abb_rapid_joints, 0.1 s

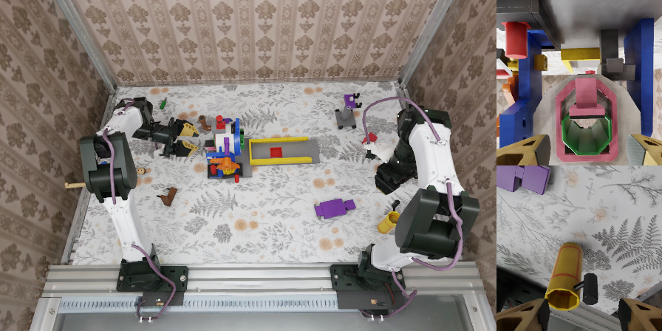R joints -14 87 76 -88 4 -48, 215 -370 157, -17 -5 -98, 55 -83 -5, 43. L joints 7 121 91 -64 62 -84, 400 197 116, 4 -88 -47, 100 4 1, 48. Camera -158 1 948, 49 3 -87, 0 -100 -3
T_ROB_R: MoveAbsJ [-13.6,86.8,76.4,-87.8,4.2,-47.7], vmax, fine, tool0;
T_ROB_R: g_MoveTo 43.3;
T_ROB_L: MoveAbsJ [6.6,121.2,91.3,-64.1,61.8,-84.0], vmax, fine, tool0;
T_ROB_L: g_MoveTo 47.8;

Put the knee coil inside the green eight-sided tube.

T_ROB_R: MoveAbsJ [-14.4,86.4,77.8,-91.3,8.4,-45.8], vmax, fine, tool0;
T_ROB_R: g_MoveTo 43.2;
T_ROB_L: g_MoveTo 48.3;
